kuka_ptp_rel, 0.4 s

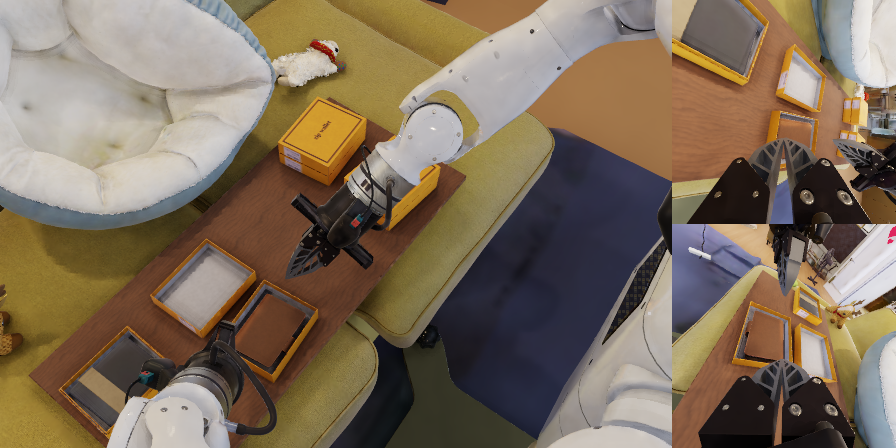R joints -4 -44 -38 -94 34 -11 8, 457 -9 91, 29 74 -61, 86 8 50, 0. L joints 41 -21 -15 -101 -139 28 23, 443 158 96, 34 -55 -76, 21 -75 63, 0. Camera 114 362 974, 32 -45 -83, -81 -59 0

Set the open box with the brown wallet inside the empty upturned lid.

R: PTP_REL {A1 0.08, A2 0.29, A3 -0.19, A4 -0.62, A5 -0.22, A6 0.21, A7 -0.27}
L: PTP_REL {A1 0.39, A2 0.75, A3 0.14, A4 -1.03, A5 0.24, A6 -0.54, A7 -0.27}
